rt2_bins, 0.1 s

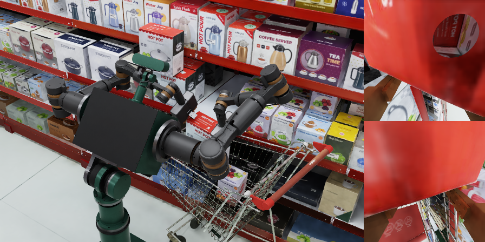R 584 -224 73, 48 7 -88, 87 -15 46, 50. L 619 6 83, 47 -5 -88, -87 15 -47, 51. Base. Head 0 30. Camera -826 -907 1237, 69 46 -56, 56 -83 0

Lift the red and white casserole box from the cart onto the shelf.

0 128 130 146 126 130 129 77 127 130 145 126 130 129 79 128 128 128 128 128
